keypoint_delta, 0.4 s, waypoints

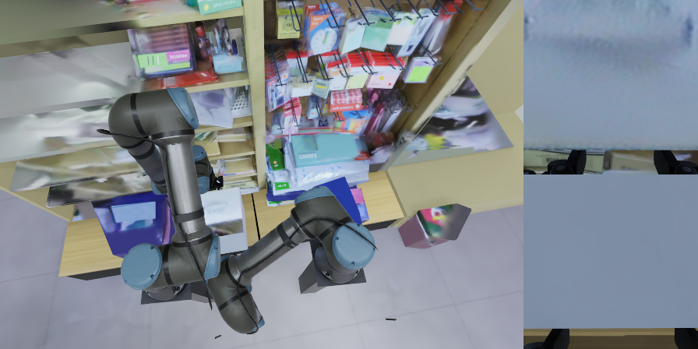R -238 1551 332, -15 27 95, 99 0 16, 87. L -276 1231 561, 3 99 -12, -98 1 -19, 60. Camera 1804, -2 88 47, 100 2 0

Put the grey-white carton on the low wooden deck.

R496508504505498500496499499 L498508499504499499495499498
